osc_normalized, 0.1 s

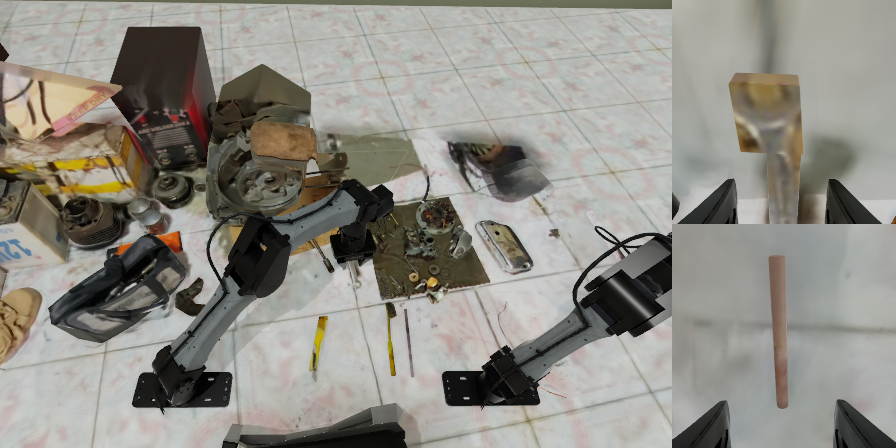R 161 -627 51, -2 3 -100, -97 -26 1, 49. L 298 -37 17, -9 0 -100, 21 -98 -2, 42. Camera -177 18 881, 57 -2 -82, -1 -100 1

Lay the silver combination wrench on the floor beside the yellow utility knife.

[0.005, -0.004, -0.051, -0.012, -0.003, -0.005, -0.01, 0.000, 0.000, 0.000, 0.000, 0.000, 0.000, 0.10]
